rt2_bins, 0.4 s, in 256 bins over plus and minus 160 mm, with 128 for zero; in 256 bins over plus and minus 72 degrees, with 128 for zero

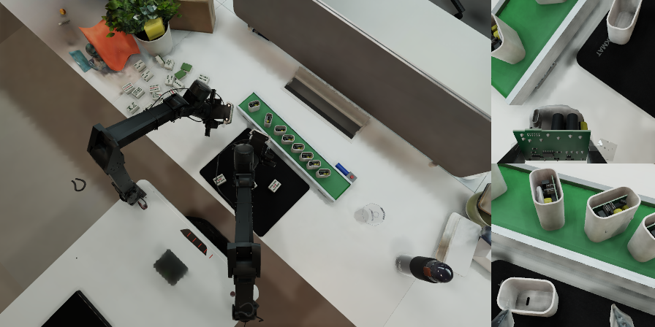R 478 55 83, 76 21 -62, 28 -96 2, 63. L 461 232 116, 49 -34 -80, -80 -54 -26, 37. Camera 208 -118 1071, 18 16 -97, 68 -74 0

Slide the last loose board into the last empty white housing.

0 120 151 121 129 125 125 73 109 131 146 80 161 170 180
